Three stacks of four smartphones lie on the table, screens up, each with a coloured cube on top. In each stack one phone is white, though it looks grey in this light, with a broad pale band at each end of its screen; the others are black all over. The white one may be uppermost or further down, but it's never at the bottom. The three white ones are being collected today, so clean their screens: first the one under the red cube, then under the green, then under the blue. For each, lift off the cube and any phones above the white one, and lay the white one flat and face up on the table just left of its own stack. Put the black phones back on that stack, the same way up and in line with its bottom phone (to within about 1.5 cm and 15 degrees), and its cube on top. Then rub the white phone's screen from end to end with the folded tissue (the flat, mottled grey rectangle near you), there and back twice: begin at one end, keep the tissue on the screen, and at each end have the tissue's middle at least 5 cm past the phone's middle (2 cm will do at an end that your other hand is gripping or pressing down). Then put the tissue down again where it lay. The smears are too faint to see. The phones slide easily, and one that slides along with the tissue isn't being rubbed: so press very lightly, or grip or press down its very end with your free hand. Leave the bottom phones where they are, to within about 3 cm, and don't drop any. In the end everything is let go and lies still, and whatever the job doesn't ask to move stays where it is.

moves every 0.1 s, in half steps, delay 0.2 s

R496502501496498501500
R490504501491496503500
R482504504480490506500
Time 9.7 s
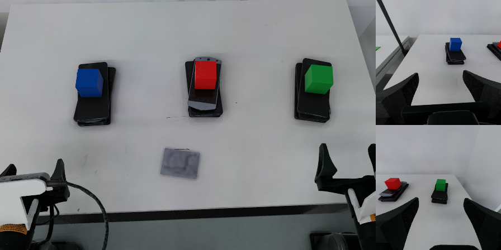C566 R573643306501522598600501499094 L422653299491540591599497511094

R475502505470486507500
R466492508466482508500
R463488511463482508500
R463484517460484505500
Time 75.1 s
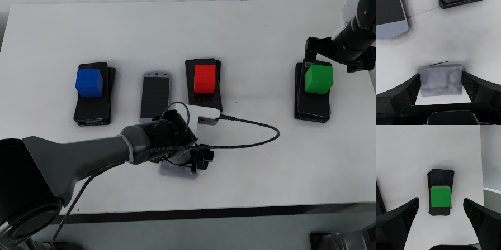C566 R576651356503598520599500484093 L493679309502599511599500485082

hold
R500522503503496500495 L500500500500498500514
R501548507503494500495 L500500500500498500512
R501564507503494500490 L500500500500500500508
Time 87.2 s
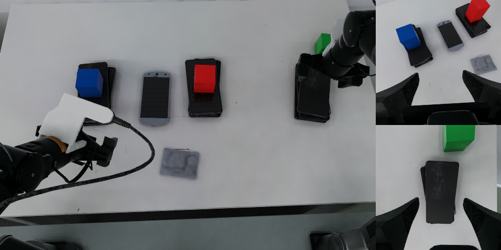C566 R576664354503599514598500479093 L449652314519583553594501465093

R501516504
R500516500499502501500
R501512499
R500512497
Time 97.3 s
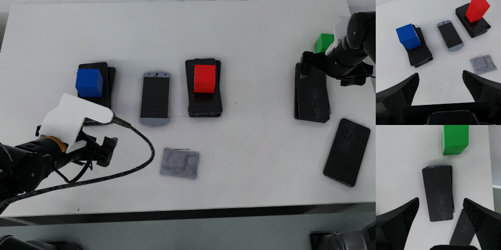C566 R576660354504598519598500479093 L449652314519583553594501465093

R493538501492484500500
R491540503490484501500
R493542501492486500500
R496538504494490500500
R499536504497492500500
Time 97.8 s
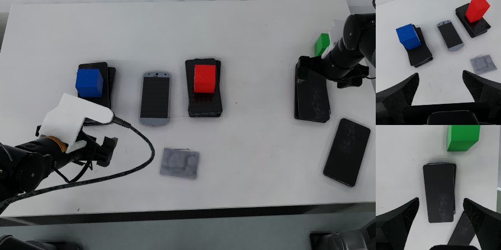C566 R575664353502599515599500486093 L449652314519583553594501465093

R500534503497494500500
R500532500496494501500
R500526497
R500526497
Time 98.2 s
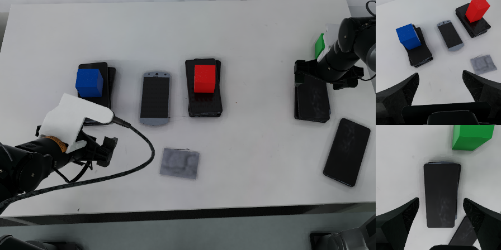C566 R575668354502599514600499491093 L449652314519583553594501465093

R500526497
R501528496
R501524496
R501518496
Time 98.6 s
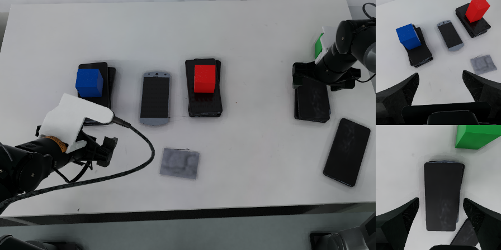C566 R575671354501599513600500492093 L449652314519583553594501465093

R501514496499500501495
R501514496499500501495
R501512496497500500490
R503512497499502499490
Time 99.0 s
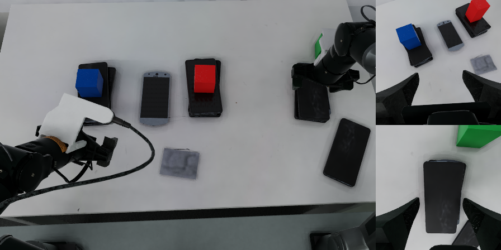C566 R575672354501599513600500493090 L449652314519583553594501465093

R503510497500502500490
R501506499500502500490
R503504500500502500490
R501502499500502500490
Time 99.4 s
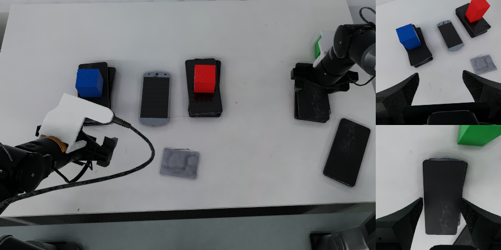C566 R574673354501599513600500493075 L449652314519583553594501465093

R501502499500502500495
R500500500500500500495
R500502500500500500495
R501502499500500500505
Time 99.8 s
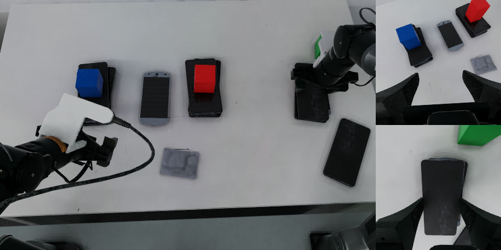C566 R574673354501599513600500493073 L449652314519583553594501465093

R500500500
hold
R501480499500502500500
R503460497500506500500
R514452472500512500500
R527444448500518500500
R527452451501516499500
R530468442501516499500
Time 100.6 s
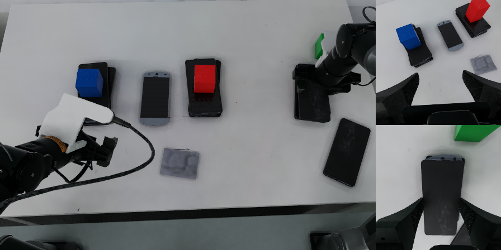C566 R575670351501599512599500489073 L449652314519583553594501465093

R533480434501516499500
R534486435501514499500
R536488437503514497500
R539488437504516499500
